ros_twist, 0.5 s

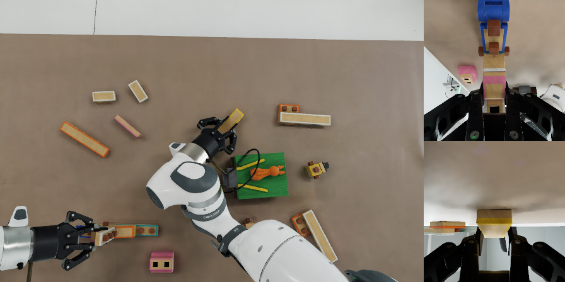R 635 -73 24, 64 -58 -50, 67 74 0, 32. L 310 274 112, -2 -71 -71, 100 -2 0, 32. Camera 452 1 864, 15 -2 -99, 0 -100 2

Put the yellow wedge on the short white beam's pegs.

right_twist: {linear: {x: -0.064, y: 0.056, z: 0.117}, angular: {x: 0.30, y: 0.06, z: -0.05}}
right_gripper: {position: 0.000}
left_twist: {linear: {x: 0.000, y: 0.000, z: 0.000}, angular: {x: 0.00, y: 0.00, z: 0.00}}
left_gripper: {position: 0.000}
